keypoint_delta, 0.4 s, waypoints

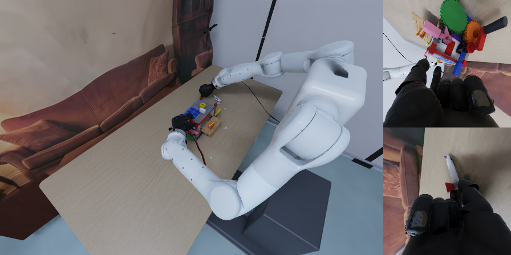R 101 826 1100, 7 86 50, 96 -19 19, 12, tips 13 -137 185, 8 -159 187, -6 -136 119, 4 -135 105, 26 -135 103. L 9 678 651, 81 37 46, -42 -19 89, 28, tips 15 134 191, 18 173 189, -2 143 106, 14 142 90, 40 133 86. Camera 843, 0 75 67, 100 0 0

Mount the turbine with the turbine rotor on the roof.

R501473495510497504486501500 L501507493500479511511475499t499499501i499502501l500500500
